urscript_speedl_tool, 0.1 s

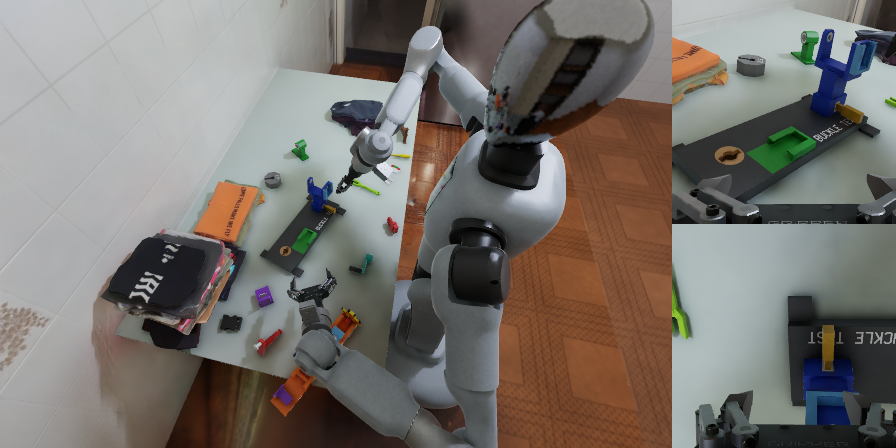R 25 867 768, -31 91 29, -54 8 -83, 69. L -81 895 433, -14 41 90, 96 -16 22, 102. Camera 1041, 0 82 57, 100 0 0

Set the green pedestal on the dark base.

speedl(in_tool([-0.097, -0.079, -0.045, 0.11, 0.13, 0.00]), a=5) # right
rq_move(80) # right
speedl(in_tool([0.000, 0.000, 0.000, 0.00, 0.00, 0.00]), a=5) # left
rq_move(0) # left
